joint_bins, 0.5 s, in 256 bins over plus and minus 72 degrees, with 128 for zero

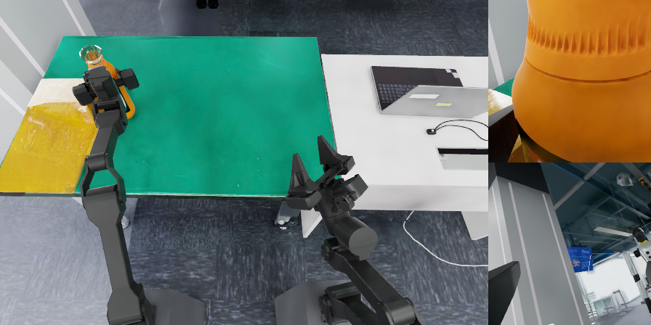R joints 9 63 17 86 -15 34, 286 -160 380, 70 37 61, 64 -71 -29, 86. L joints 9 148 126 12 -15 -3, 707 413 195, 89 42 -17, 42 -91 -1, 78. Camera -9 -7 873, 48 -3 -88, -5 -100 1

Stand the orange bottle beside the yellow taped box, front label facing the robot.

128 128 128 128 128 128 255 128 129 127 128 128 128 113
